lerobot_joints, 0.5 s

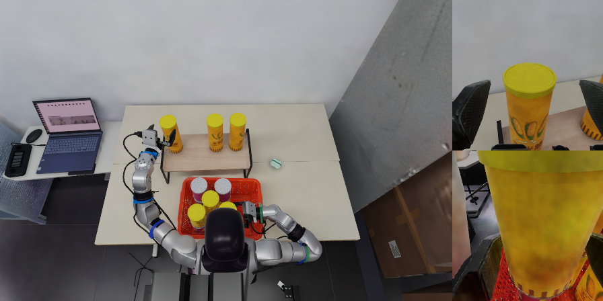R joints -8 -64 6 -50 60 22 43, 149 -12 187, 0 98 -17, 100 1 0, 66. L joints -77 64 -7 19 -59 53 -12, 443 233 372, 96 -28 -5, -28 -96 0, 81. Camera -129 11 1174, 50 -2 -86, -3 -100 1
{"right_j1.pos": -7.9, "right_j2.pos": -63.6, "right_j3.pos": 6.2, "right_j4.pos": -50.1, "right_j5.pos": 60.5, "right_j6.pos": 21.8, "right_j7.pos": 42.6, "right_grip.pos": 81, "left_j1.pos": -77.3, "left_j2.pos": 64.1, "left_j3.pos": -6.9, "left_j4.pos": 19.0, "left_j5.pos": -58.9, "left_j6.pos": 53.4, "left_j7.pos": -12.2, "left_grip.pos": 99}

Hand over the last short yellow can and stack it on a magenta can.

{"right_j1.pos": -9.6, "right_j2.pos": -59.8, "right_j3.pos": 12.8, "right_j4.pos": -49.7, "right_j5.pos": 54.3, "right_j6.pos": 21.7, "right_j7.pos": 41.2, "right_grip.pos": 65, "left_j1.pos": -77.3, "left_j2.pos": 64.1, "left_j3.pos": -6.9, "left_j4.pos": 18.9, "left_j5.pos": -58.8, "left_j6.pos": 53.6, "left_j7.pos": -12.2, "left_grip.pos": 100}
